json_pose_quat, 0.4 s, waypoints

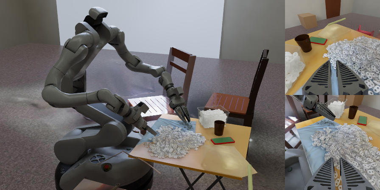R 406 -146 66, 41 58 -71, 82 -58 0, 20. L 550 82 68, 60 -53 -60, -66 -75 -1, 19. Base. Camera 884 -1599 854, -33 88 -34, 94 35 0
{"right": {"position": [0.406, -0.146, 0.066], "rotation": [0.175, -0.820, -0.424, -0.342], "gripper": 0.020}, "left": {"position": [0.550, 0.082, 0.068], "rotation": [0.155, 0.835, -0.320, 0.419], "gripper": 0.019}, "base": [0.000, 0.000, 0.000]}

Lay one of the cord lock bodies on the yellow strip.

{"left": {"position": [0.480, 0.095, 0.036], "rotation": [0.170, 0.831, -0.381, 0.368], "gripper": 0.020}}
